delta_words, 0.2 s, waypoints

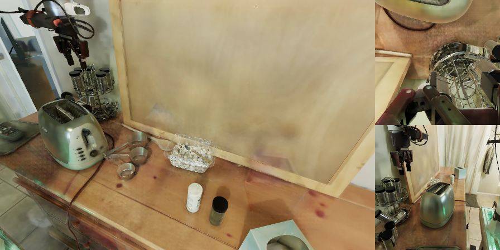R -421 249 725, 1 100 1, -92 0 39, 61. Camera 544, 4 58 81, 100 -6 0

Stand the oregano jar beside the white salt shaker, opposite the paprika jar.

R left 29 up 2 away 35 cw 4 tipleft 1 open 1
